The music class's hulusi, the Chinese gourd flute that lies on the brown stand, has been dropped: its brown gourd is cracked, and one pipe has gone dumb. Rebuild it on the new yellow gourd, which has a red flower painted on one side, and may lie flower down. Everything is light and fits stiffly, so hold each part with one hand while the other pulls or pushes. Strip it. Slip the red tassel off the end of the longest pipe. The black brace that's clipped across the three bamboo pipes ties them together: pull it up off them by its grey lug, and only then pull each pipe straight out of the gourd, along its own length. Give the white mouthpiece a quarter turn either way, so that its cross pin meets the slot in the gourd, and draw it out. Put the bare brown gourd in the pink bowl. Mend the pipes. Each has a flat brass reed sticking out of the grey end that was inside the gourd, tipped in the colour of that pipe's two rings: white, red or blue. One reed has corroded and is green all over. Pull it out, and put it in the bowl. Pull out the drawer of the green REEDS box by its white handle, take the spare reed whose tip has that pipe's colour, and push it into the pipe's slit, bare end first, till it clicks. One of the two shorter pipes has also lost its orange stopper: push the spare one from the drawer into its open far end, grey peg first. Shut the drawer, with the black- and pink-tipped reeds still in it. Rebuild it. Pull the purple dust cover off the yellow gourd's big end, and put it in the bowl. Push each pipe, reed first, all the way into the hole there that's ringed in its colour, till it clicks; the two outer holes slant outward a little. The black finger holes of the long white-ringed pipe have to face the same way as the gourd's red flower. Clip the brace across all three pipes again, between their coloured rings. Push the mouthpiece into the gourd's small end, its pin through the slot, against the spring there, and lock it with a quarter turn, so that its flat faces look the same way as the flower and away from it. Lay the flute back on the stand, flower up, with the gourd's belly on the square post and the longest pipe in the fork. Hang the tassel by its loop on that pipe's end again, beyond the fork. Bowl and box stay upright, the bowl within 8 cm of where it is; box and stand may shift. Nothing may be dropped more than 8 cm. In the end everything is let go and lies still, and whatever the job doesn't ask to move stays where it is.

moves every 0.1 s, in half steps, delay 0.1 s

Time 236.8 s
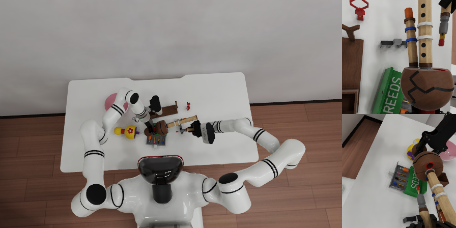C573 R522786319438577512480469593016e604697274 L473793319525594476520471406030e422710297

R506566478481508506490
R502568480481508506490
R498570478481508508490
R496570476481508506490
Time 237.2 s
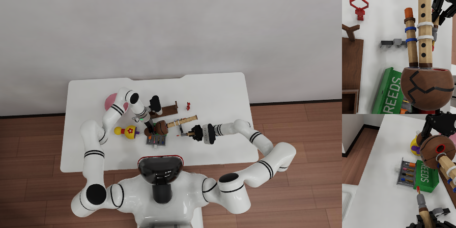C573 R524800316434575506486480597016e601709273 L473793319525594476520471406030e422710297

R486564475479508506490
R474558473479506508490
R472550477483504508490
R481536484487502505490
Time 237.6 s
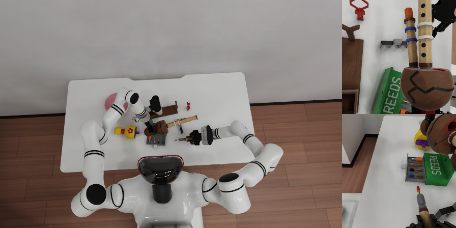C573 R521813311431572499492493599016e595720273 L473793319525594476520471406030e422710297

R487530491492502503490
R487528493494502503490
R487524493494502501490
R490518497
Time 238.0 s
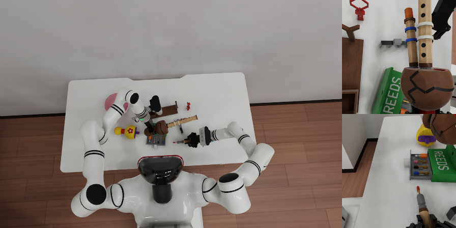C573 R518819308429570496493499600016e590726274 L473793319525594476520471406030e422710297

R492514497498500502490
R494512495
R494512499
R496514500
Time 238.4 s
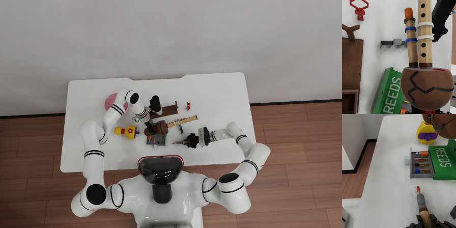C573 R518822308429570496494500600016e587728275 L473793319525594476520471406030e422710297

R496514500
R496508500
R496502500
R496500500
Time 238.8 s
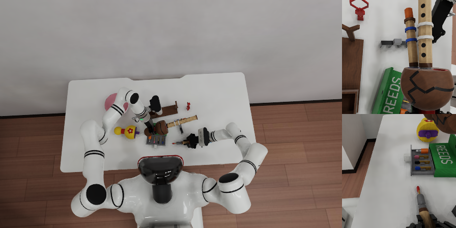C573 R518825308429570496494500600016e585730275 L473793319525594476520471406030e422710297

R496500500500500500519
R496500500500500500519
R496500500500498500515
hold
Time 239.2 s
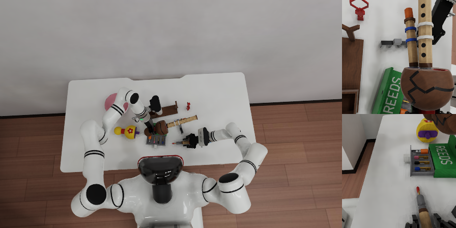C573 R517824308428570496494500600032e585730275 L473793319525594476520471406030e422710297

hold
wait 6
R512490501 L498500498
R522480502 L498498496498500500490
R530476503 L498496496
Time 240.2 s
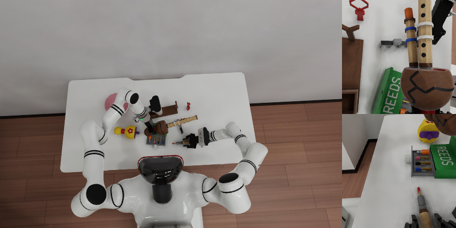C573 R518823308429570495493500600033e586729275 L473793319525594476519471406030e422710297

R528472505 L499496494498500502490
R514464503508500497500 L499496494
R500456504517498492500 L499496494498500502490
R484444500521492492500 L497498494
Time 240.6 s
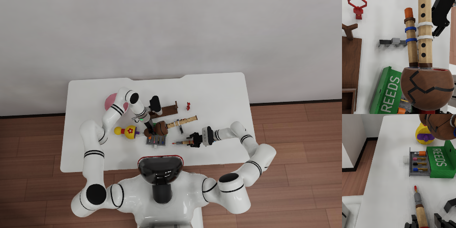C573 R522817309430572497493497600033e592724273 L473792318525594475520470407030e422709297

R476436502521490494500 L498498496
R476442502516492498500 L498498496498500502490
R480440502514492497500 L498498496
R482434504516492498500 L499498494
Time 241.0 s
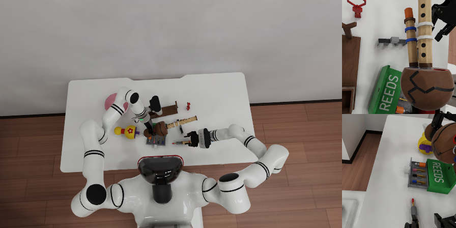C573 R518805309433574503488485598033e600714272 L473791318524593474521469407030e422709297

R479436506516492498500 L499498494498500500490
R479438506514492499500e512444517 L497498494
R477432510516490500500 L496498496498500502490
R479438510514492499500 L498498496
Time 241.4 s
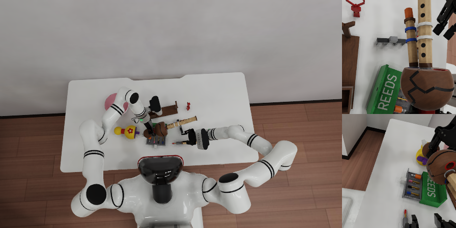C573 R514792310434575507482475595033e603704274 L473791317524593473521468408030e422709297

R474442516514490499500 L500498496
R474450522514490501500 L501500494496500502490
R474456524514490501500 L501500494
R480468518510494501500 L500500496
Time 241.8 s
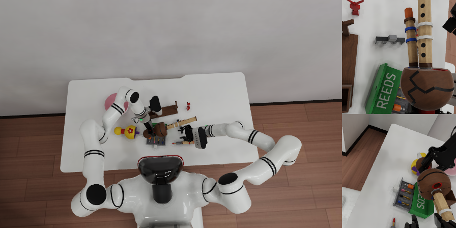C573 R509781313433574510476467591033e603696278 L472791316523593472521467408030e422709297

R482480520510494503500 L500498496
R486490521508494503500 L500498496
R486494519506496503500 L500498496
R486496517
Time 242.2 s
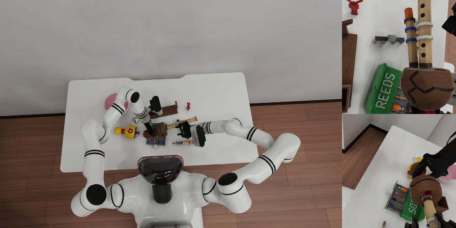C573 R505778317432572511472461588033e601696280 L473790316523593471521467408030e423709298

R489496515504498502500
R491496513 L498500496
R491496511502498502500
R489496513504496502500
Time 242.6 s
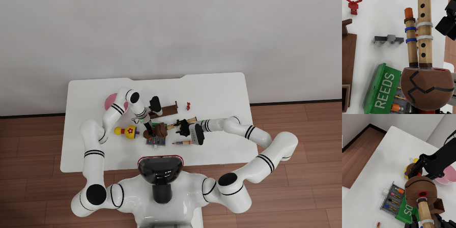C573 R503778320431572511471458586033e600697281 L473790315523593471521466408030e422709297

R493496509
R495496506
hold
hold
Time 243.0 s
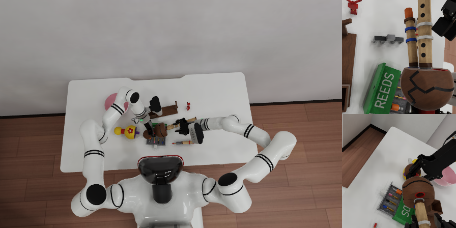C573 R502778321431571511470457585033e599698282 L473790315523593471521466408030e422709297

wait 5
R490512501
R480522502504500500500
R478528502
R476526500
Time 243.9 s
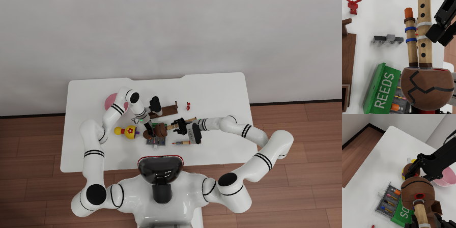C573 R499780322430570513471456585033e598700284 L473790315523593471521466408030e422709297

R476526504
R476526504
R486516503
R496506500
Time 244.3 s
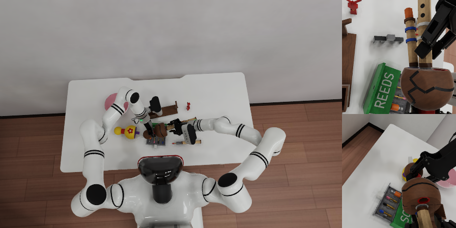C573 R495785322430570513471455585033e594704287 L473790315523593471521466408030e422709297

R502502500502500500467
R502502500502500500467
R502502498500500500480
R500502498500500500480
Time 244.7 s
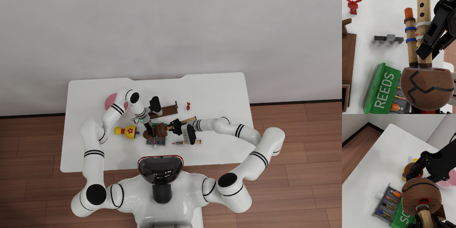C573 R494785322430570513471455584022e594704287 L473790315523593471521466408030e422709297

R500500500500500500480
R512500503
R522498506
R535496511
R543496516
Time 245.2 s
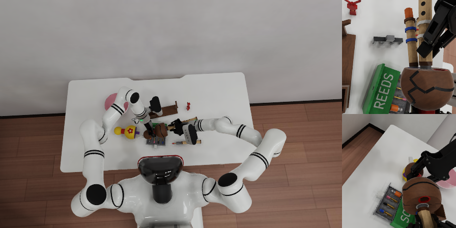C573 R497785322429570512470455584021e595705285 L473790315523593471521466408030e422709297

R543494516
R539494514
R531494511
R517496508
